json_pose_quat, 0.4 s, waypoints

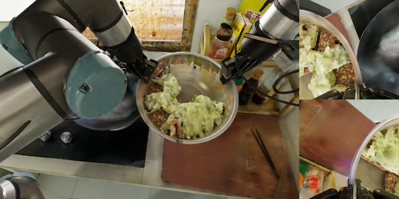R 456 -152 361, 3 29 -96, -50 83 23, 7. L 433 78 368, 16 -25 -95, 36 92 -19, 8. Camera 86 -6 762, 56 12 -82, 14 -99 -6
{"right": {"position": [0.456, -0.152, 0.361], "rotation": [0.053, -0.255, 0.956, 0.137], "gripper": 0.007}, "left": {"position": [0.433, 0.078, 0.368], "rotation": [0.100, 0.171, 0.974, -0.113], "gripper": 0.008}}

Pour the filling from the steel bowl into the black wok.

{"right": {"position": [0.457, -0.148, 0.363], "rotation": [0.058, -0.253, 0.956, 0.136], "gripper": 0.000}, "left": {"position": [0.436, 0.083, 0.371], "rotation": [0.102, 0.173, 0.973, -0.114], "gripper": 0.000}}
